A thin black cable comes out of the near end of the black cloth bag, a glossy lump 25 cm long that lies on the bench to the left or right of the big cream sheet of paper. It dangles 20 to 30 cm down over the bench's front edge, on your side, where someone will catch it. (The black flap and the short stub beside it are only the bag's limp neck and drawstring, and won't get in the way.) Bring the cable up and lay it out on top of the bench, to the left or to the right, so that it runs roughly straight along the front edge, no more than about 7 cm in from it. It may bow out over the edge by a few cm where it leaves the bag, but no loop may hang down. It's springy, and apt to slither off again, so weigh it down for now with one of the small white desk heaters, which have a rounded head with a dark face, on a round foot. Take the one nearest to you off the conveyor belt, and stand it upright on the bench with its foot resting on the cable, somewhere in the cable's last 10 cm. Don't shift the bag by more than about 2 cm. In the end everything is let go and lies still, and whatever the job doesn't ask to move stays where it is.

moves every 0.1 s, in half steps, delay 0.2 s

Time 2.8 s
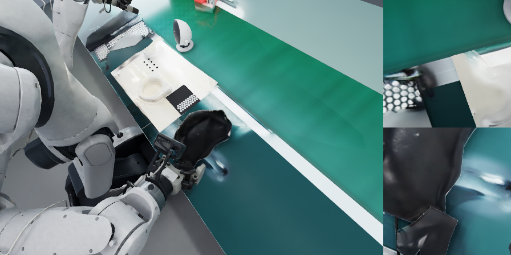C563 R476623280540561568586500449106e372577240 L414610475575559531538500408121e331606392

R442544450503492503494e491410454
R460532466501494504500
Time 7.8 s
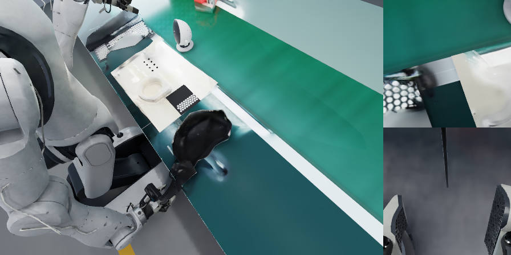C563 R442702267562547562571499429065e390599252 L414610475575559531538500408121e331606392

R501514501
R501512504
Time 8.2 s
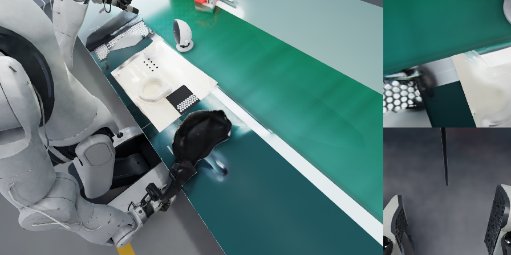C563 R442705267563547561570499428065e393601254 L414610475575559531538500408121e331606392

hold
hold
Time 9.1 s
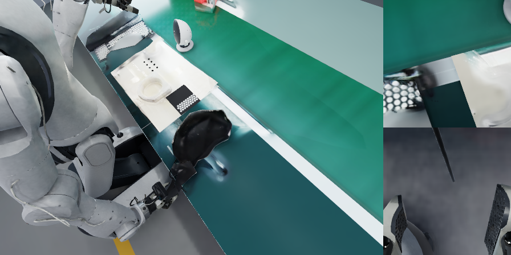C563 R443710270563554556559515420065e392602257 L414610475575559531538500408121e331606392

R523512520508514512500
R520508517504508507493
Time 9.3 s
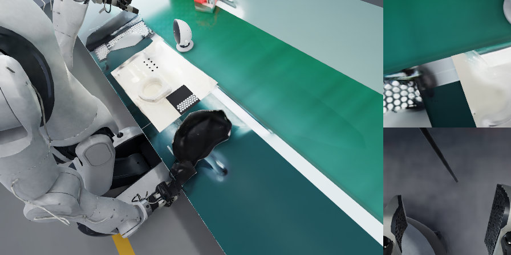C563 R445713272562556555552523418065e392603259 L414610475575559531538500408121e331606392

R519508515504506504493
R519506515503504503495
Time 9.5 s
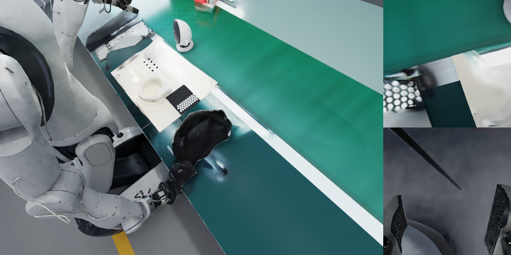C563 R447714274562558553549525416063e392603260 L414610475575559531538500408121e331606392

R516504512503504503493
R514502509503502500494
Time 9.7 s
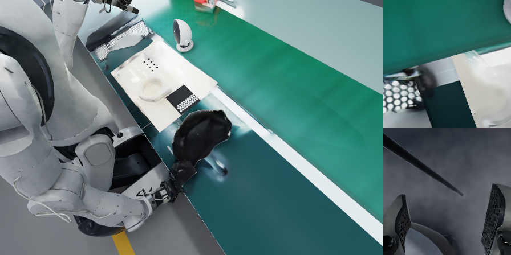C563 R449715275562558553548526416058e392604261 L414610475575559531538500408121e331606392

R514502509
R511502509
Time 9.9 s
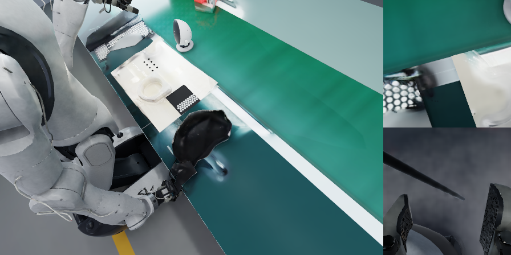C563 R450715276562558553547527416053e393604261 L414610475575559531538500408121e331606392

R511502509
R511502509
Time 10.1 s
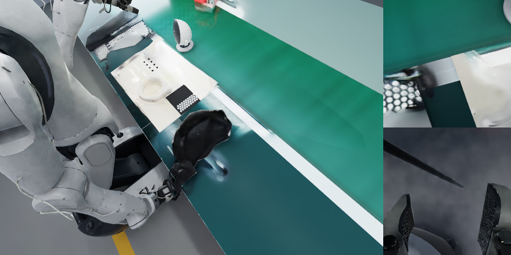C563 R451715277562558553547527416053e394605262 L414610475575559531538500408121e331606392

R509502508
R505502503500502500460
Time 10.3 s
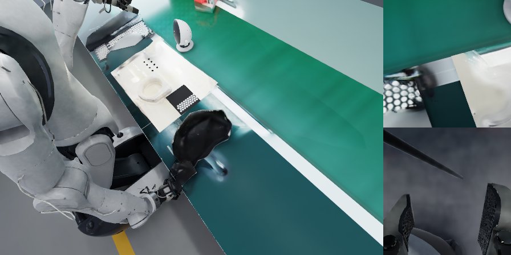C563 R452716278562558554547527416053e394605262 L414610475575559531538500408121e331606392

R500502500500502500460
R500500500500500500460
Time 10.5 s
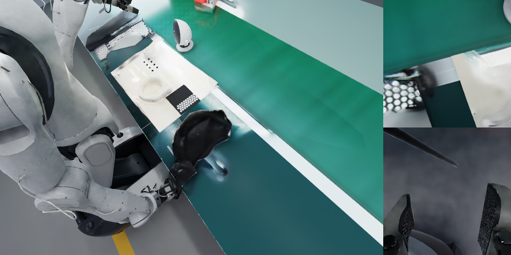C563 R452716278562558553547527416041e394605262 L414610475575559531538500408121e331606392

R501500499500500500479
R500500500500500500494
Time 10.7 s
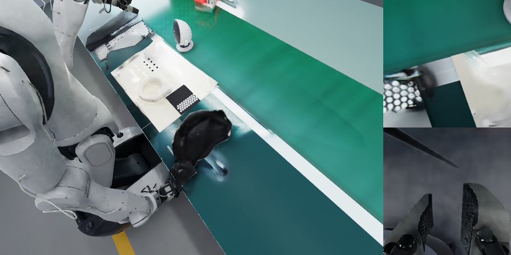C563 R452716278562558553547527416006e395605262 L414610475575559531538500408121e331606392

hold
hold
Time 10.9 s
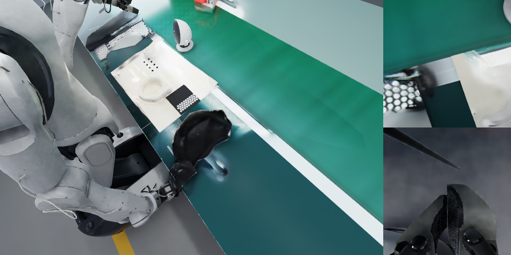C563 R452716278562558553547527416000e395605262 L414610475575559531538500408121e331606392

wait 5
R489482491498494489525
R479466479497488476525
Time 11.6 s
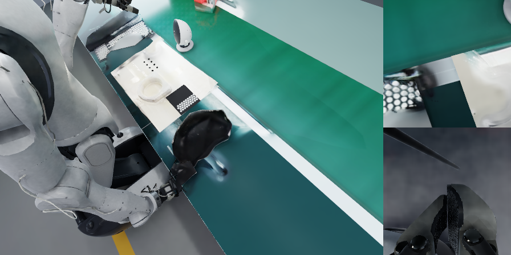C563 R452716278562558553547527416000e394605262 L414610475575559531538500408121e331606392

R469460474496484474540
R470460476494484476525
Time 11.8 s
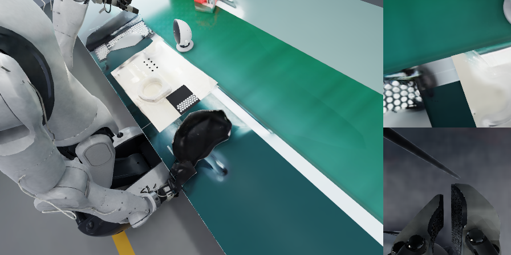C563 R451712277565551555552522418021e394605261 L414610475575559531538500408121e331606392

R477452480495484473521
R480450483496482474509
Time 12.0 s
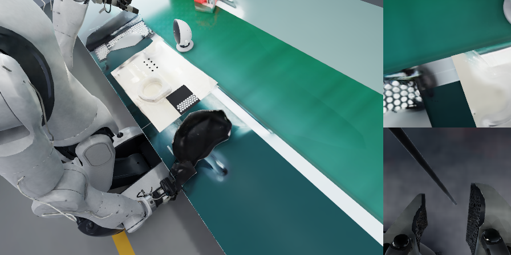C563 R449707275567546558559515420043e394603259 L414610475575559531538500408121e331606392

R485446486496482474511
R489444488496484471508
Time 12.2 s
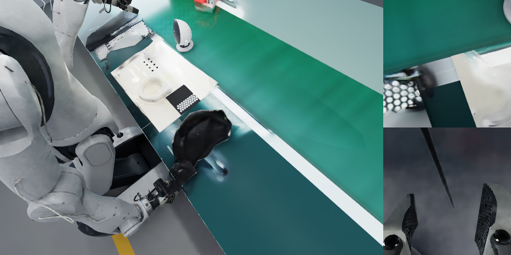C563 R447702273568540562564508424051e393602257 L414610475575559531538500408121e331606392

R491466492498490483505
R495492497
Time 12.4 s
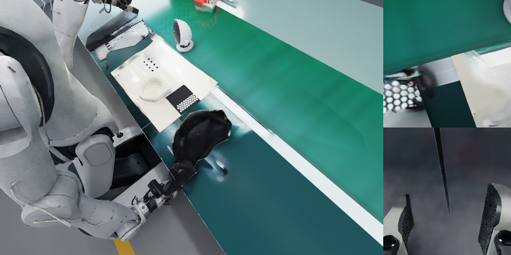C563 R447696272568534565569500428058e392601255 L414610475575559531538500408121e331606392

hold
hold
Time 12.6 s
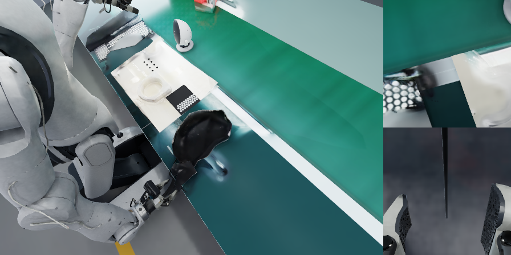C563 R446695272568533566570499429058e392600254 L414610475575559531538500408121e331606392

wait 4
R509500510
R519500521
R515498516
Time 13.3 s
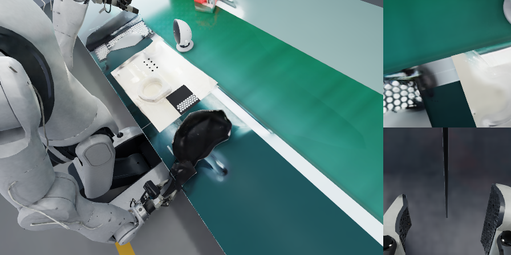C563 R446696272567533566571499429058e392600254 L414610475575559531538500408121e331606392

R513498512501504499494
R516500512501504499494
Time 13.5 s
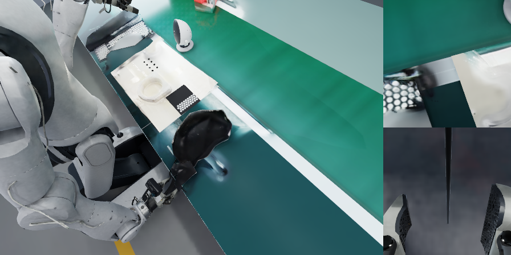C563 R448696275567533567571498429058e391600254 L414610475575559531538500408121e331606392

R519500515
R514498509
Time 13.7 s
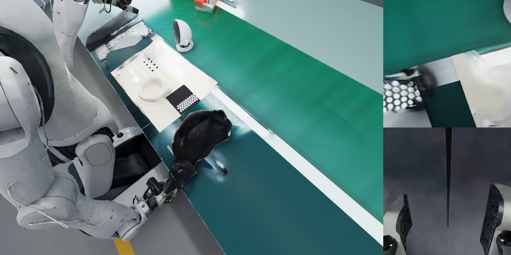C563 R449696276568533566570499429054e391601255 L414610475575559531538500408121e331606392

R512498508
R511498506
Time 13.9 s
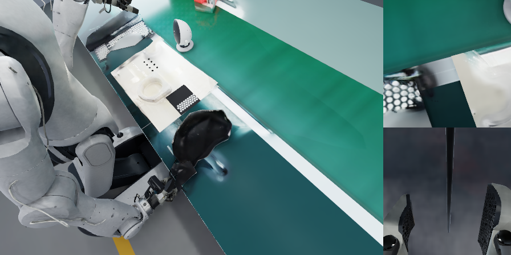C563 R450696277568532566570498429053e391601255 L414610475575559531538500408121e331606392

R512498508
R512498508
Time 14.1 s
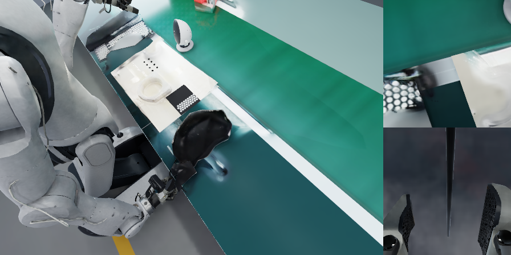C563 R451696278568532566570498429053e391601255 L414610475575559531538500408121e331606392

R511500509501504499500
R509500508
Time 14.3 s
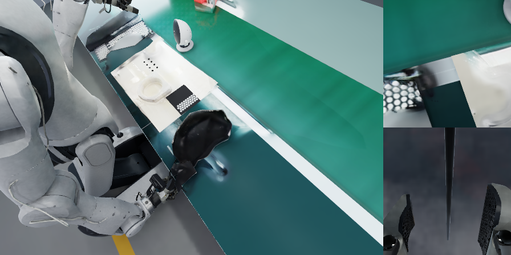C563 R452696279568532566570498429053e391601256 L414610475575559531538500408121e331606392

R507500505501502499460
R504500499500502500460
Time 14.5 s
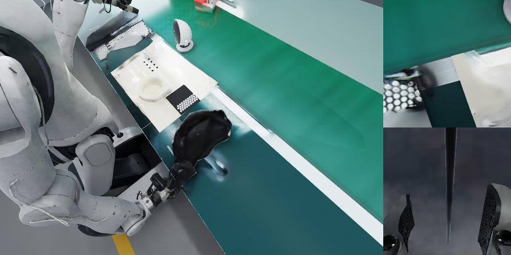C563 R453696280569532566569498428053e391601256 L414610475575559531538500408121e331606392

R504500499500502500460
R504498499500502500478
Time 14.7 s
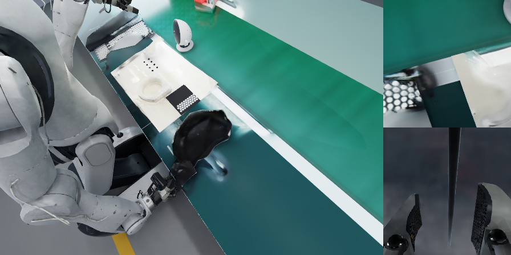C563 R453696280569532565569498428022e391601256 L414610475575559531538500408121e331606392

R503498497500502500494
hold
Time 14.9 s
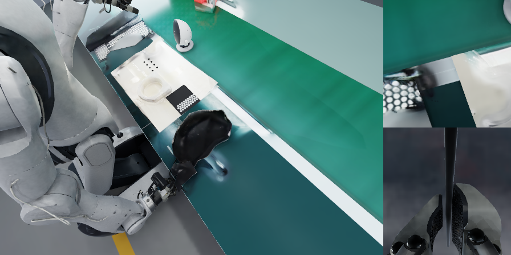C563 R453696280569532565569498428003e391601256 L414610475575559531538500408121e331606392

hold
hold
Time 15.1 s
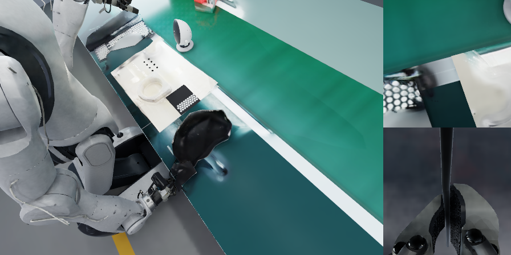C563 R453696280569531565569498428003e391601256 L414610475575559531538500408121e331606392

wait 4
R480494510509500513497 L509496495495502515500
R459488520520502525498 L518492490490502531500
R446484524524502530497 L530478489489504533500
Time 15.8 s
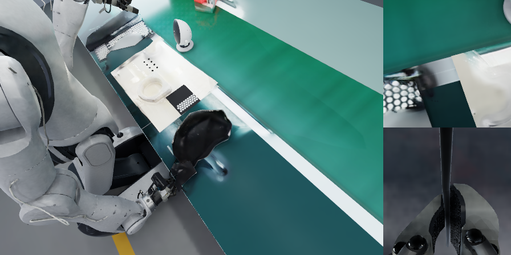C563 R452695280568533566569503427003e389600256 L414612475572563529539499408121e332606395

R446484524522502531497 L532478488489506533500e459448643
R450480522521504530497 L530480489489506533500e412402690
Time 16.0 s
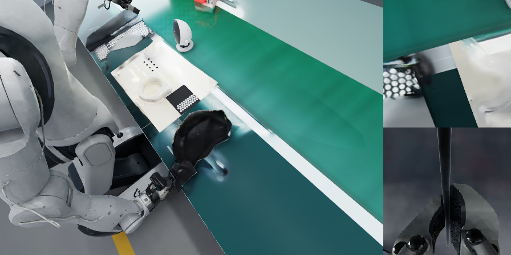C563 R447694283565534568567517428003e384598255 L416610474563573526538500408121e333604404

R450476522521504530497 L516492494493508541500
R453470525521506530497 L516492494493506541500
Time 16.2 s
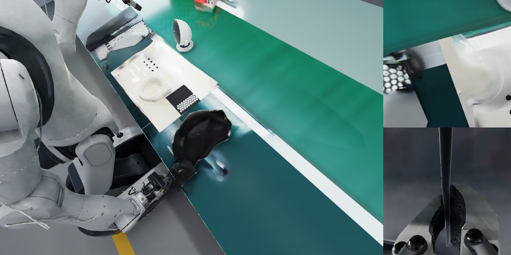C563 R442692285562536570563530429003e379596255 L420608471556580520537498407121e328596419

R459464526519508531497 L520488496492504539500e515346631
R462458526518508532497e450448483 L517486498492504539500e537344606
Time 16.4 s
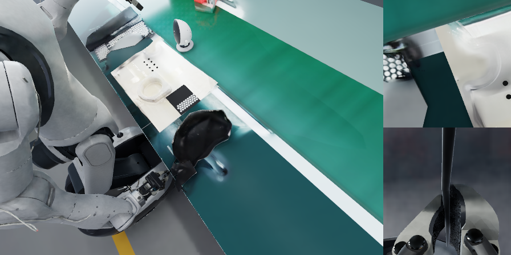C563 R438690288559537572558543430003e374593255 L422607470545588516535499406121e325582435

R464452526517510531498e456442472 L517482504492504539500
R456454531516506534497 L520480501491504538500
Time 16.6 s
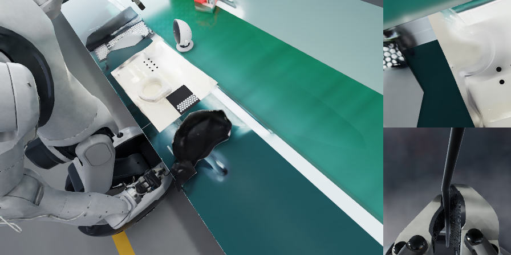C563 R435686290558539571549554431003e369588254 L424607468532594510534499406121e329568446

R458452531516506534497 L523478501492502536500
R463450530516508534497e478440466 L527480500491492532500
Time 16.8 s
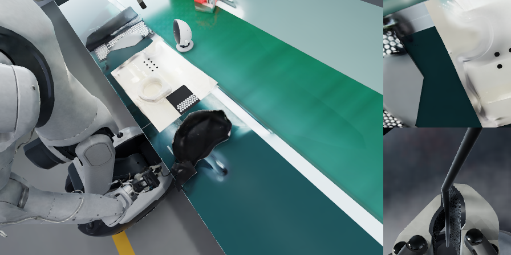C563 R431681293555542572540563433003e365583252 L426606467519598505532499405121e336554452

R467450529515508532497e490438453 L528482499491484529500
R467454526515502535497 L525492502496474517500
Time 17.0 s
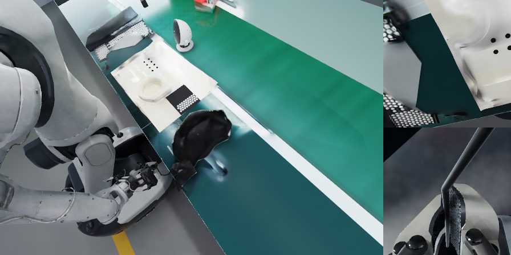C563 R428676296553544572529571436003e362577250 L428605466508600501534498406121e345543454

R477452523515502535497 L522498504501466504500
R488452519512502535497 L520506498499462499500e516482497
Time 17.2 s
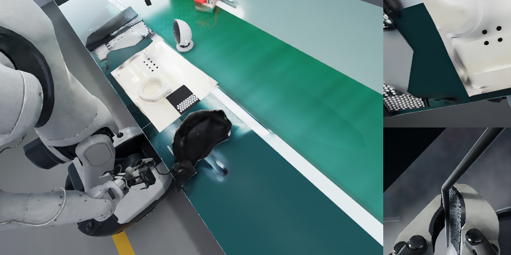C563 R425672298549546574518578440003e361571246 L431603465501600499542499409121e351538453

R489450518511502536497 L520508496497462497500e511480498
R492450518511502536497 L517504501500464497500
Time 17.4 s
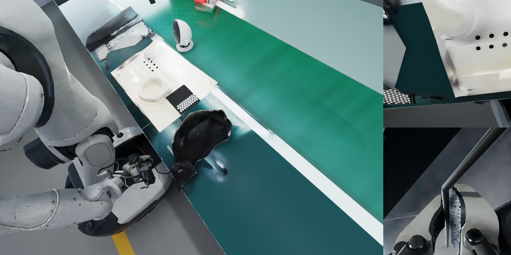C563 R424667300544549575506582443003e362566242 L433604465502600498555497416121e354535453

R492450518511502536497 L517506498499464496500
R492450518511502536497 L519508494498464494500
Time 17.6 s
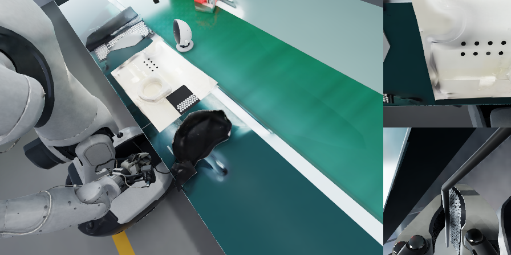C563 R424662301539551577494584446003e363562238 L434605465503600499566497425121e355534453

R495450515511502533497 L519508494499464496500e509494498
R496450514511502533498 L519508494497464497500e511492498
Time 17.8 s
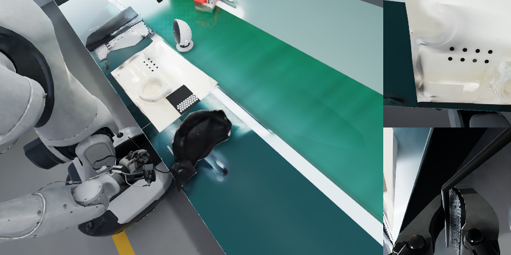C563 R423657303533553578482585450003e365558235 L436605464505600498575495434121e355535452

R495452512511502536497 L519506497500464497500
R496454522505504536498e496478498 L520506498499462496500
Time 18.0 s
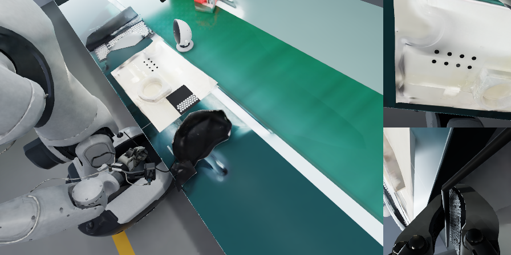C563 R423652305528553580470584454003e367554232 L438606463506600498583494445121e356535452

R498458531501506534497e482486510 L520508493496464496500
R508472554489514523497 L514504507501460499500
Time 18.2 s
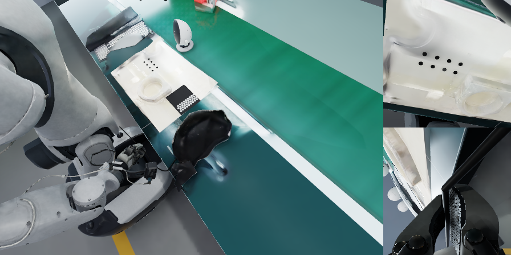C563 R422648306521555581458579456003e368552231 L440607462509600497589491456121e358532452

R510490566476516516497 L513504512504456499500e539406468
R505488554488510508497 L505502514504468499500e530432473
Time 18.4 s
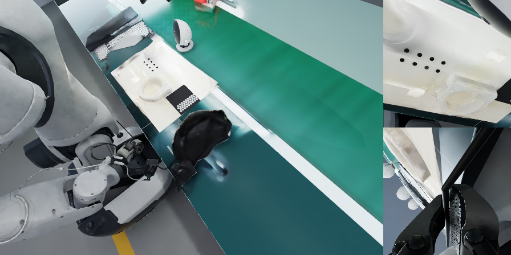C563 R423646310519561577448573455003e366551233 L442608460511599497593489466121e360525450

R508494554486510505497 L508502515504466499500e525452477
R505512554473512508497e473552542 L511502509503464500500
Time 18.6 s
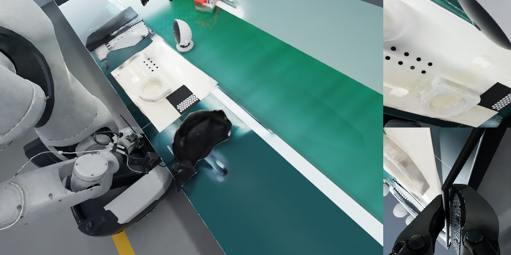C563 R424644316520566573444569453003e364553234 L444609460512599498597488477121e363519448

R508494554488508505497e477544537 L508502501500480500500
R510504542487512503497 L510504502500480497500
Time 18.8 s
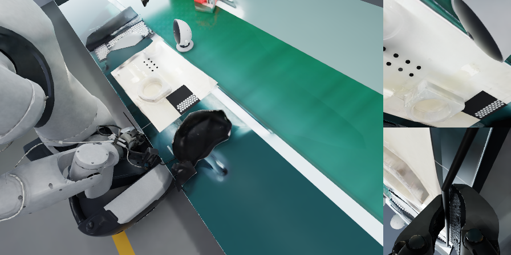C563 R423647320520575563440560447003e362556237 L445609461512599500599488491121e365516446

R504526529475514508497 L514504501500470497500e516488488
R502512536487510506497 L509504498500478500500e519482486
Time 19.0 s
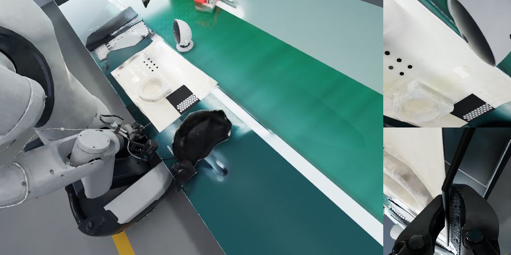C563 R424648322521579558437556446003e360561242 L446609461513599501599487497121e367515445

R505510530493506501497 L510502502501478499500
R500518518491504502497 L511504504500472497500
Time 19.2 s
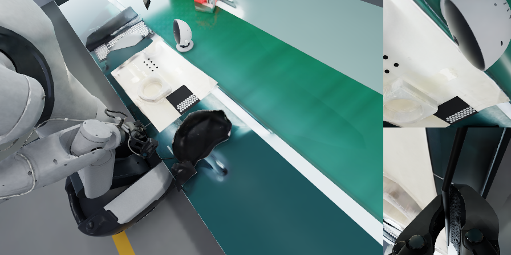C563 R424649326521583552433551446003e359566245 L447610460513599501599487506121e368514444

R498516515494502502497 L511504498499478499500
R499508508 L513504497499478499500e524480479
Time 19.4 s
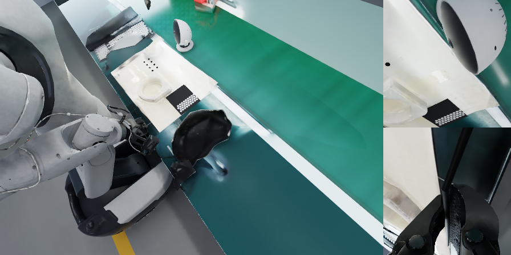C563 R425651327522585549432549445003e358569248 L448610460514599503598486516121e369514443

R498502504 L514504498499476496500e527476473
R498502504 L508502506503478497500
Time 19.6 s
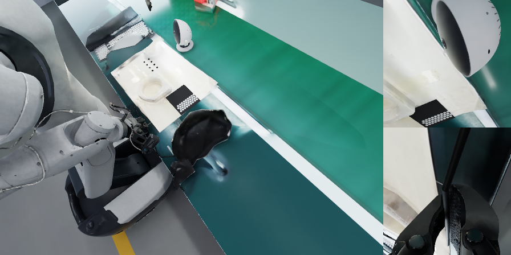C563 R425652328522585548432548445003e358570249 L449611459515599502596485524121e371513442

L507504505501478499500
L510504496500478500500
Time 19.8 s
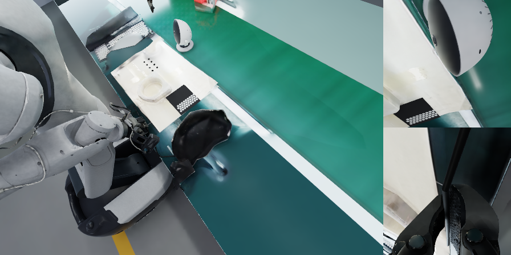C563 R425652328522585548432548445003e358570249 L450611460516599505593483532121e373511440

L511504498499478499500
L508504501500484497500
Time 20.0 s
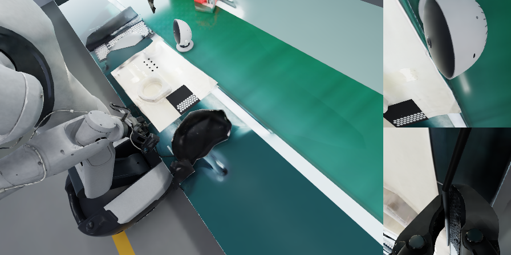C563 R425652328522585548432548445003e358570249 L451611459516599505590483540121e374511439

L503504503500494500500e509496492
Le507494493
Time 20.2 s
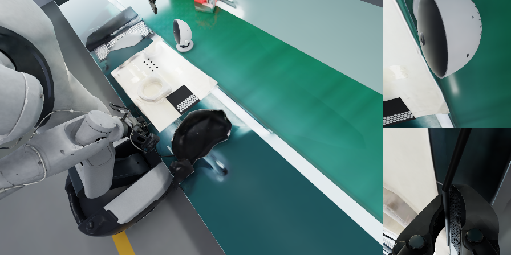C563 R425652328521585548432548445003e358570249 L453612459517598506587482546121e376511438

hold
hold
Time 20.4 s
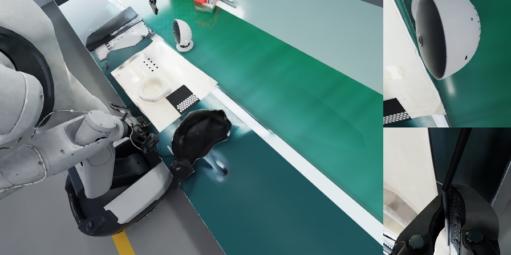C563 R425652328521585548432548445003e358571249 L453612459516599506587483546121e376511438

hold
hold
